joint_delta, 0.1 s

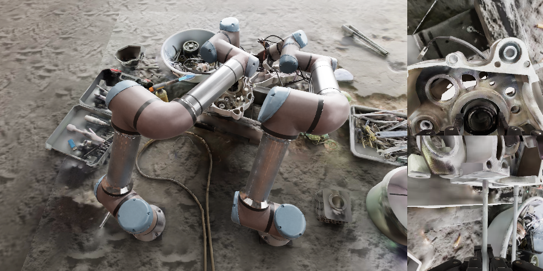R joints 74 -55 74 -110 -48 3, 780 -175 196, 21 64 -74, 23 71 67, 8. L joints 53 -56 61 -96 -101 92, 628 -100 219, -13 -16 -98, 78 -63 0, 44. Camera -112 14 1028, 49 3 -87, 3 -100 -1

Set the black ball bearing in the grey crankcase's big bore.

R500500500500500500492 L500502478525500500515
